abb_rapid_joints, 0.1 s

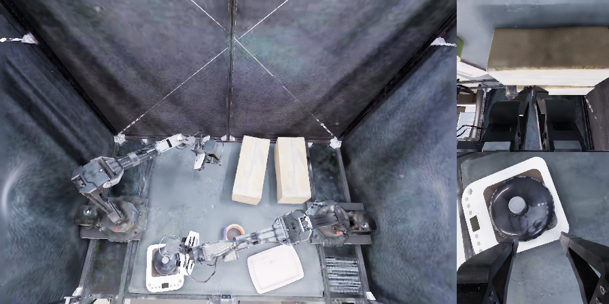R joints 15 45 -36 -13 44 33, -146 195 98, -1 60 -80, 98 -15 -12, 49. L joints 44 7 16 -58 49 88, 222 37 194, -17 -76 -63, 98 -21 0, 0. Camera -176 11 1143, 43 -1 -90, 2 -100 2
T_ROB_R: MoveAbsJ [14.7,45.5,-36.2,-12.9,44.2,33.0], vmax, fine, tool0;
T_ROB_R: g_MoveTo 49.0;
T_ROB_L: MoveAbsJ [43.9,7.1,16.3,-58.0,48.6,88.2], vmax, fine, tool0;
T_ROB_L: g_MoveTo 0.0;

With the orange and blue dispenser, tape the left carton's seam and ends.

T_ROB_R: MoveAbsJ [15.4,39.4,-33.4,-15.9,50.5,43.6], vmax, fine, tool0;
T_ROB_R: g_MoveTo 50.1;
T_ROB_L: MoveAbsJ [43.8,6.9,16.5,-58.1,48.8,88.1], vmax, fine, tool0;
